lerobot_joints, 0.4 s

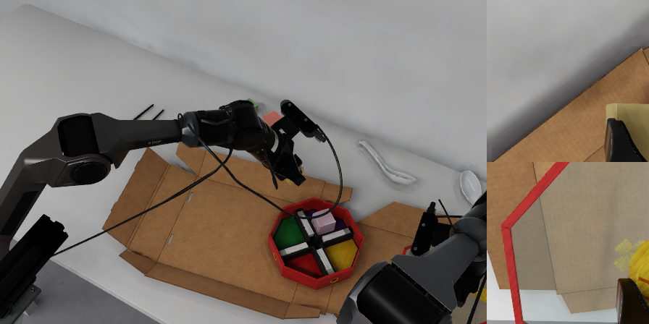R joints -21 101 -76 0 67 -113, 326 -417 118, 4 -1 -100, 100 5 4, 24. L joints -43 129 -111 9 47 -20, 427 -74 104, 43 -26 -87, -49 -87 2, 27. Camera -201 -297 984, 54 28 -79, 46 -89 0
{"right_j1.pos": -20.8, "right_j2.pos": 101.0, "right_j3.pos": -76.4, "right_j4.pos": -0.2, "right_j5.pos": 67.4, "right_j6.pos": -112.8, "right_grip.pos": 24, "left_j1.pos": -42.8, "left_j2.pos": 129.1, "left_j3.pos": -111.4, "left_j4.pos": 9.2, "left_j5.pos": 47.4, "left_j6.pos": -19.7, "left_grip.pos": 27}

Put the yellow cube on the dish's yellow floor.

{"right_j1.pos": -20.8, "right_j2.pos": 101.0, "right_j3.pos": -76.4, "right_j4.pos": -0.2, "right_j5.pos": 67.4, "right_j6.pos": -112.8, "right_grip.pos": 10, "left_j1.pos": -48.5, "left_j2.pos": 133.2, "left_j3.pos": -117.3, "left_j4.pos": 10.9, "left_j5.pos": 50.3, "left_j6.pos": -21.5, "left_grip.pos": 26}
